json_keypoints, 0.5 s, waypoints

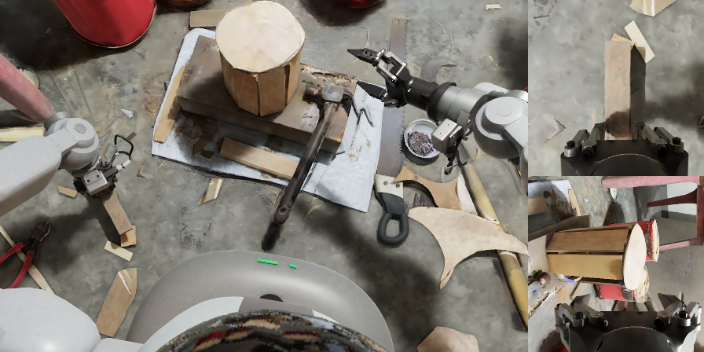R 575 -54 378, 38 82 -42, 18 38 91, 95. L 280 454 59, -12 5 -99, -71 70 12, 36. Camera 118 19 1265, 23 5 -97, 22 -98 0
{"right": {"points": [529.8, -153.4, 428.2, 565.1, -76.3, 325.6, 585.6, -32.5, 430.2]}, "left": {"points": [294.8, 447.6, 178.2, 260.5, 473.5, 62.7, 299.9, 434.7, 55.8]}}

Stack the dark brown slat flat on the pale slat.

{"right": {"points": [529.9, -153.5, 428.1, 565.1, -76.6, 325.0, 585.7, -32.4, 430.6]}, "left": {"points": [379.1, 277.7, 198.2, 358.6, 287.2, 79.9, 374.4, 275.1, 77.9]}}
